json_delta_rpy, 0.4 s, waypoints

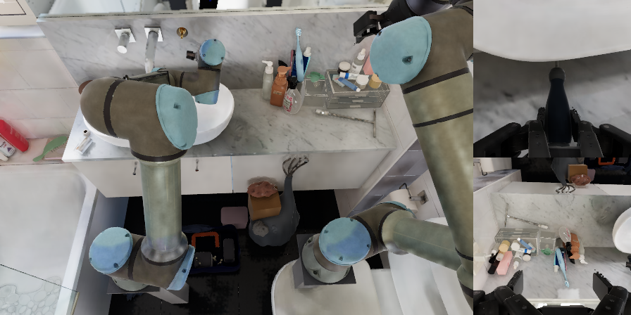R 374 -362 529, 51 2 -86, -2 100 1, 88. L 740 90 188, 72 21 -66, -2 96 27, 33. Camera -199 -24 959, 52 -1 -85, -4 -100 -1

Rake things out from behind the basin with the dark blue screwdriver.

{"right": {"position": {"x": 0.0, "y": -0.1, "z": 0.0}}, "left": {"position": {"x": 0.4, "y": -26.4, "z": 4.1}, "rotation": {"roll": -5.6, "pitch": 0.4, "yaw": -2.1}, "grip": 0.00}}
